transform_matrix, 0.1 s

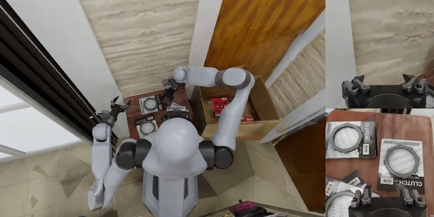R 427 60 75, -14 37 -92, 94 35 0, 54. L 415 324 155, 92 -27 -29, -27 -96 3, 90. Camera -176 34 1165, 45 2 -89, 2 -100 -2
right matrix: -0.326 0.935 -0.137 0.427 0.858 0.354 0.372 0.060 0.396 0.004 -0.918 0.075; gripper: 0.054
left matrix: 0.282 -0.273 0.920 0.415 -0.052 -0.962 -0.269 0.324 0.958 0.028 -0.286 0.155; gripper: 0.090

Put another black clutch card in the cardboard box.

right matrix: -0.316 0.937 -0.148 0.423 0.849 0.349 0.398 0.083 0.424 0.001 -0.906 0.069; gripper: 0.055
